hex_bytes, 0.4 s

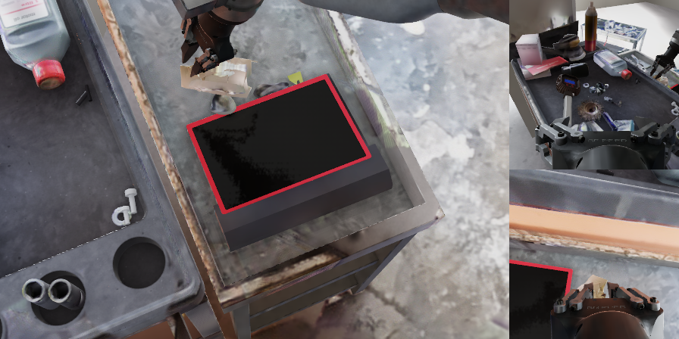R -97 939 478, -35 94 -4, -48 -15 86, 22. L -462 691 130, 19 59 78, 98 -5 -20, 102. Camera 865, 0 95 32, 100 0 0

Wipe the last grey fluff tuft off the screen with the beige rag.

82F6E881286275E673D5C800800800800800800000
